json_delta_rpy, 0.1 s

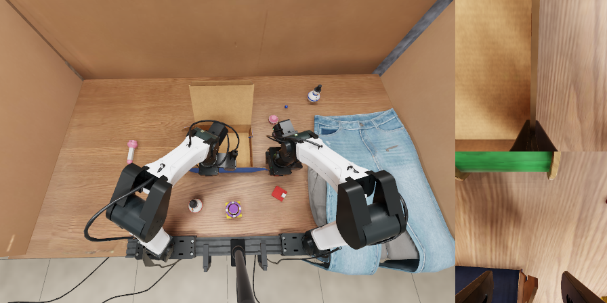R 269 -132 60, -2 25 -97, -100 -9 -1, 43. L 275 93 61, -1 0 -100, -100 2 1, 2. Camera 43 25 826, 36 0 -93, -3 -100 -1

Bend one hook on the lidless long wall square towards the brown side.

{"right": {"position": {"x": -0.2, "y": 0.1, "z": -0.3}, "grip": 0.00}, "left": {"rotation": {"roll": 0.2, "pitch": 0.0, "yaw": 0.1}, "grip": 0.00}}
